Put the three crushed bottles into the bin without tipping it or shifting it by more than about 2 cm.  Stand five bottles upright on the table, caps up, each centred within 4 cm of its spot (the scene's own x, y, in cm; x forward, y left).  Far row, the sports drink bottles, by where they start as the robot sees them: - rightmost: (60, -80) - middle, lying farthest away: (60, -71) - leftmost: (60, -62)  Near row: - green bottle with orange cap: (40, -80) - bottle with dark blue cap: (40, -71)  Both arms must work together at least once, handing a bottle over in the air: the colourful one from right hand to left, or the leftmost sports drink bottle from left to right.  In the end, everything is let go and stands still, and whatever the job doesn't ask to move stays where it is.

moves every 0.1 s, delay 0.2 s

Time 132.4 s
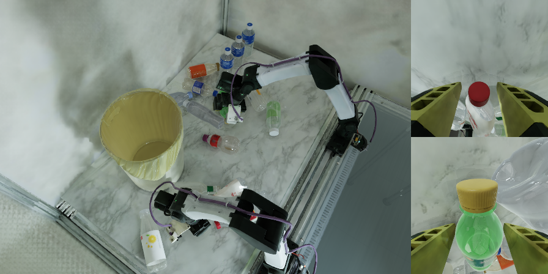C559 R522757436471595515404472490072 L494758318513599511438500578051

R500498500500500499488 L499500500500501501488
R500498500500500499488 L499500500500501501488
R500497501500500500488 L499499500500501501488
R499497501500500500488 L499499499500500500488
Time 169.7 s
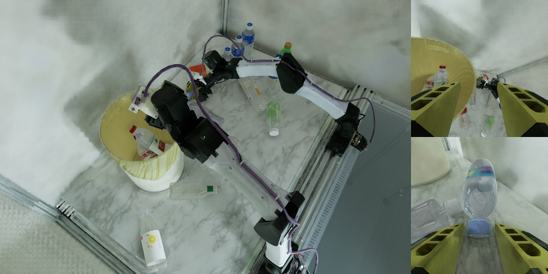C559 R481757454421550463458500591050 L469657376456536582552435556058

R498499501
R498499501
R498499500
R498499500
R498499500
R498499501
R498499500
R498499500
R498499500
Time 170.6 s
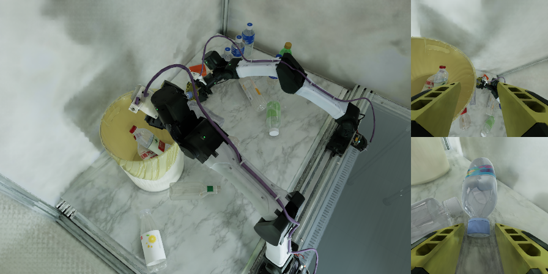C559 R481757454421550464458500591050 L468657376456536582552435556058

R498499500
R499498500
R499498500501501499494
R499498500501501499494
R499498500501501499488
R499498500501501499488
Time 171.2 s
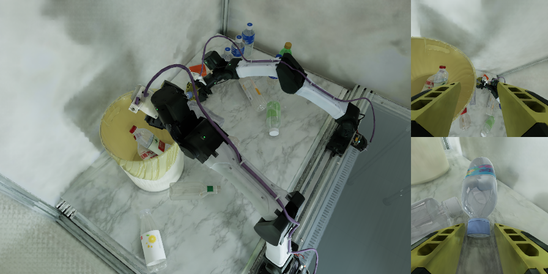C559 R481757454421550464458500591045 L469657376456536582552435556058

R499498500501501499488
R499498500501501499488
R499498500500501499488
R499498500500501500488
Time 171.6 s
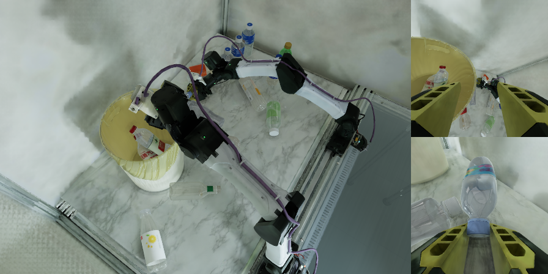C559 R481757454421551465459499591029 L468657376456536582552435556058

R500499501500501500494
R500499501500501500494
R500499500500500500494 L508491488501502497500
R500498500500500500504 L517482477502503494500
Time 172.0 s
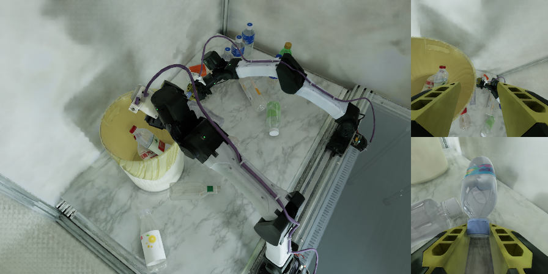C559 R481757454421551465459499591028 L468657376456536582552435556058

R503491502499501498500 L532474466502504489500
R506484504499501496500 L546464456504505484500
R507464509499501498500 L556458457506506483527
R507445514500501501500 L563458461507507483527
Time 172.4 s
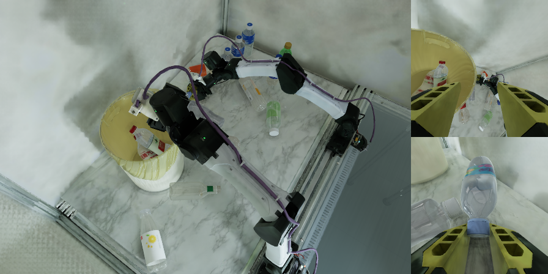C559 R481757454422552465459500591028 L472657372462541583547431556058

R504421512499500507500 L554470472505506485522
R503400510499498513500 L540482480503505487509
R504394502494496518500 L525491485502503490505
R506390494489493523500 L518493487501502493500
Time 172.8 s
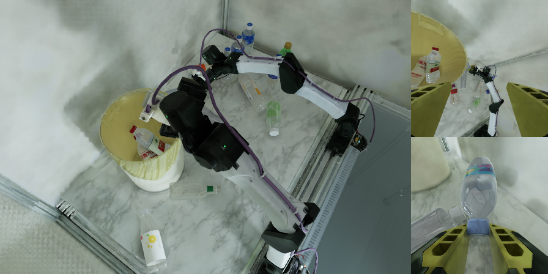C559 R481747456422552465459501591028 L484648365471540587540423550092

R512386483485490526500 L511500492500501494500
R517385476484487528500 L506507496498501494500
R522386467485485528500 L505506496499501495500
R526383460487483529500 L505505496499501496500
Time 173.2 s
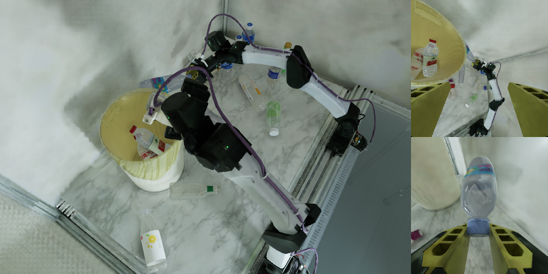C559 R482724452417534455455508589028 L486650365473542587537422550092

R532389450489482528500 L505504495499500496500
R536396443491481527500 L505502495499500496500
R539412431494479525500 L505501495499500497500
R539425423496478523500 L504500494499500497500
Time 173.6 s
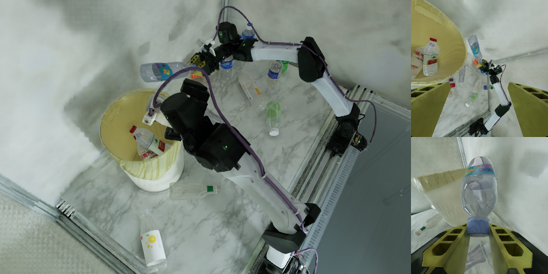C559 R489702442419510443444513582028 L486651365474543586536421550092

R540442422497479520500 L504500494499500497500
R539454426498481518500 L504500494499500497500
R536463439499484516500 L505500494
R532468450500487514500 L505498494
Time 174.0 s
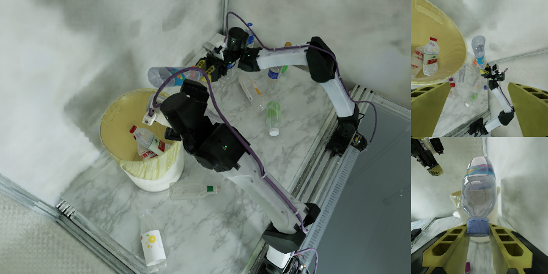C559 R496691418432495427427511567028 L486651365474544586536421551092

R526470467500492512500 L505497495
R523472478501495511500 L505496495
R520470487501497510500 L504496495
R518469493501499509500 L504496495
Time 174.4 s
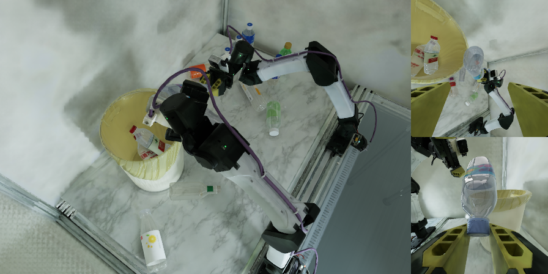C559 R501691405442489419419508558028 L486652365475545586535421551092

R511479498501500507500 L504496497
R505490501501500505500 L504496497
R504492501501501504500 L504496497
R504492502501501503500 L504496497
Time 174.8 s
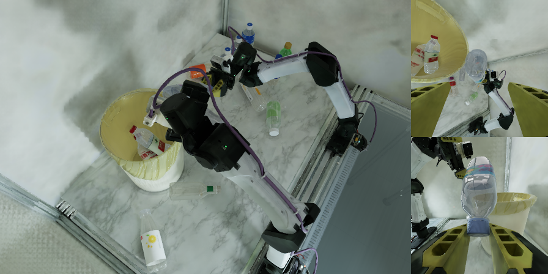C559 R502689404443488419418505557028 L486652365475545586534421552092

R504492502501501503500 L504495497
R504492501501501503500 L504495497
R504492501501501503500 L504495497
R504492502501501503500 L504496498
R504492501501501503500 L503497498
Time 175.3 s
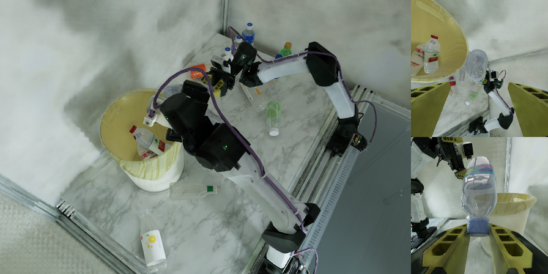C559 R502689404443488419418505557028 L486652365475545586534421551092

R504492501501501503500 L503497498
R504492502501501503500 L503497498
R504492502501501503500 L503497498
R504492502501501503500 L503497498
R504492501501501503500 L503497498
R504492501501501503500 L503497498
R504492501501501503500 L503497498
R504492501501501503500 L503497498
R504492501 L502497498
R503492501 L502497498
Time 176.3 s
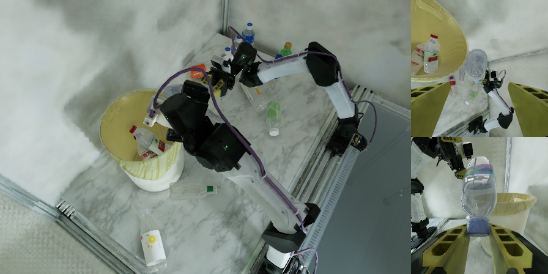C559 R502689404443488419418505557028 L487652365475545586534421551092

R503492501 L501496498
R503493500 L501497498
R505489501501500504500 L493500505501498503500
R507486501501500505500 L484504513501497504500
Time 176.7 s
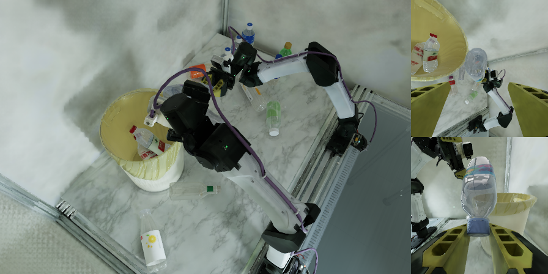C559 R502689404443488419418505557028 L487652365476545586534421551092

R507486500501500505500 L482510523501497504500
R506488499501500504500 L480516529500497504500
R506489499 L482521532499497502500
R505490499 L484519528499498502500
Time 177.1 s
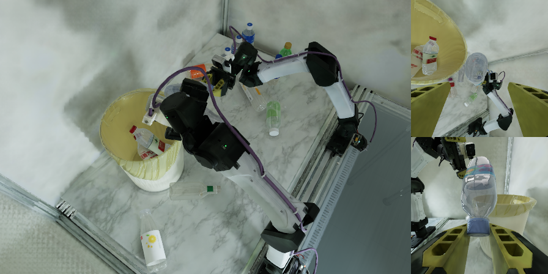C559 R502688404443487419418502557028 L485652368474544586535421550092

R504492499 L486515523499498502500
R504493499500500500500 L488512520
R503494499 L491510519
R502495499 L492508518500499502500
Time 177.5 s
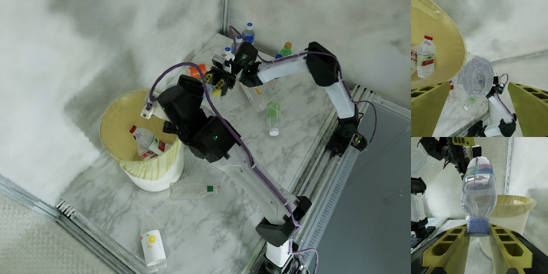C559 R502688404444487419418502557028 L483657374475545586534421551092

R502496499 L493507517
R502497500 L492506515
R502497500 L494504514501499502500
R502497500 L496503514
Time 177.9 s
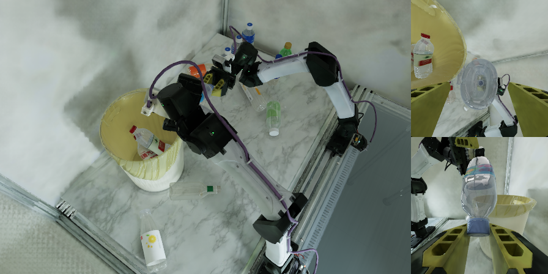C559 R502688404444487419418502557028 L483659377476546585533421552092

R502497500 L496501512501499503500
R502497500 L495502511501499503500
R502497500 L494503509500498503500
R502496500 L493503508500498503500
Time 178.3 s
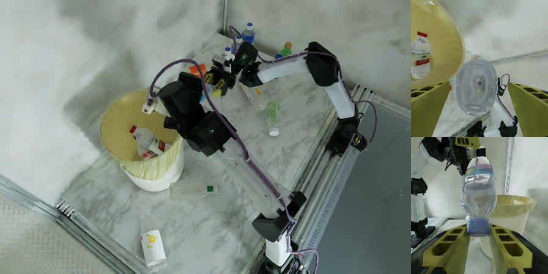C559 R502688404443487419418502557028 L483659379477546586533421551092

R501496500 L493503508500498503500
R501496500 L493503508
R500497500 L493503508
R500498500 L494502508
